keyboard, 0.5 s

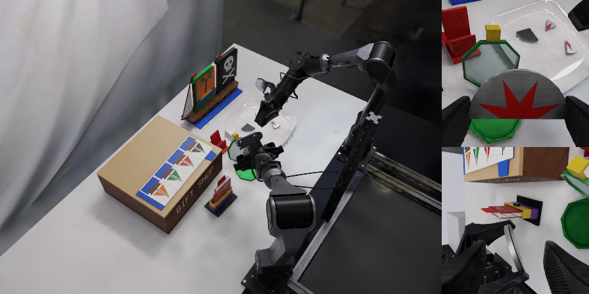R 133 952 847, -60 55 -59, 30 83 47, 47. L 113 1005 753, -7 64 77, 92 -25 29, 79. Camera 1158, 0 79 61, 100 0 0

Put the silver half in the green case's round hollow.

R> a2 f25 w33 i15 q11 j6 x1 L> a10 f45 w18 k20 e4 j4 x11
